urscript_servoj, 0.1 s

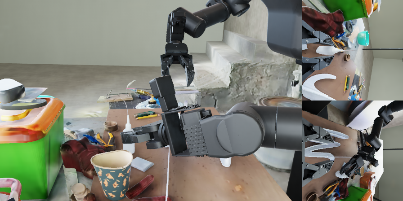R joints 28 -66 2 -129 -27 8 49, 271 -117 176, 4 85 -53, 100 -5 0, 55. L joints 8 28 -24 -107 9 15 -25, 414 29 72, 56 -73 -38, -79 -61 0, 34. Camera 399 690 399, -6 -94 -33, -100 6 1
servoj([0.4891, -1.1468, 0.0269, -2.2588, -0.4732, 0.1479, 0.8490]) # right
rq_move(124) # right
servoj([0.1321, 0.4862, -0.4167, -1.8721, 0.1617, 0.2685, -0.4427]) # left
rq_move(175) # left

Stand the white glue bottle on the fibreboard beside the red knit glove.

rq_move(122) # right
servoj([0.1336, 0.4857, -0.4171, -1.8699, 0.1612, 0.2529, -0.4410]) # left
rq_move(122) # left
